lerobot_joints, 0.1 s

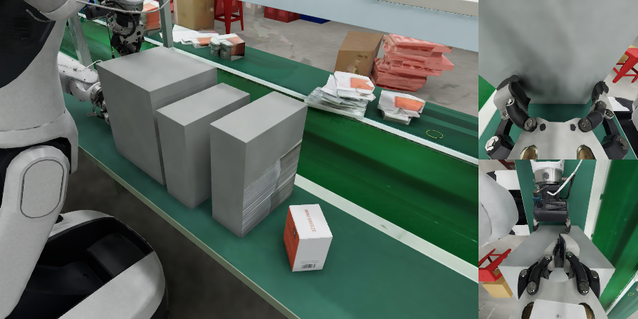R joints -126 71 135 -131 20 -3 33, 240 -32 237, 0 28 -96, 100 1 0, 0. L joints 75 -60 -31 -86 88 -34 31, 211 -65 86, 0 -100 -7, -100 0 0, 120. Camera -224 -823 561, 62 51 -60, 65 -76 4
{"right_j1.pos": -126.1, "right_j2.pos": 70.8, "right_j3.pos": 135.1, "right_j4.pos": -131.3, "right_j5.pos": 19.8, "right_j6.pos": -3.0, "right_j7.pos": 32.7, "right_grip.pos": 0, "left_j1.pos": 75.1, "left_j2.pos": -60.1, "left_j3.pos": -30.9, "left_j4.pos": -85.6, "left_j5.pos": 88.3, "left_j6.pos": -33.6, "left_j7.pos": 30.6, "left_grip.pos": 100}

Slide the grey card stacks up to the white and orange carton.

{"right_j1.pos": -125.5, "right_j2.pos": 70.0, "right_j3.pos": 133.2, "right_j4.pos": -132.2, "right_j5.pos": 19.2, "right_j6.pos": -3.3, "right_j7.pos": 33.7, "right_grip.pos": 0, "left_j1.pos": 75.1, "left_j2.pos": -61.1, "left_j3.pos": -30.7, "left_j4.pos": -85.5, "left_j5.pos": 88.4, "left_j6.pos": -33.6, "left_j7.pos": 30.3, "left_grip.pos": 100}
